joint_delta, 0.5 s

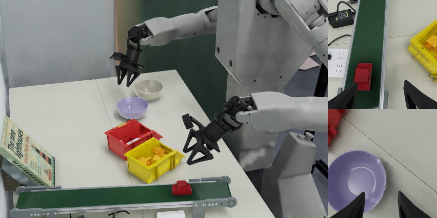R joints 14 -42 3 115 -16 -51 36, 464 -260 119, 43 47 -77, 65 -75 -9, 41. L joints -36 34 17 -132 40 54 -4, 393 361 173, 67 -10 -73, -15 -99 0, 57. Camera 797 1475 1054, -24 -82 -52, -96 28 0

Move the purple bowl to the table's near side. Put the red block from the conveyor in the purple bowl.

R369391634419476510599501 L436697536545710501439501
